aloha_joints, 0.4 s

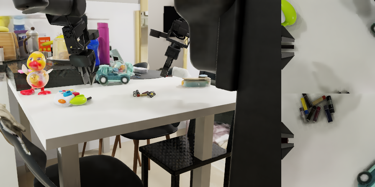R joints -58 -47 68 -115 -106 67 -43, 370 -88 83, 24 28 -93, 73 -68 -2, 10. L joints -50 70 -58 -120 68 66 -5, 398 253 79, 25 -28 -93, -75 -66 0, 19. Camera -587 600 272, 84 -50 -23, -51 -86 0
[-0.873, 1.225, -1.008, -2.099, 1.183, 1.159, -0.082, 0.17, -1.010, -0.819, 1.181, -2.011, -1.854, 1.167, -0.749, 0.09]

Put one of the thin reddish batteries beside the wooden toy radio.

[-0.873, 1.225, -1.008, -2.099, 1.183, 1.159, -0.082, 0.18, -1.096, -0.962, 1.293, -1.962, -1.086, 1.128, 0.145, 0.00]
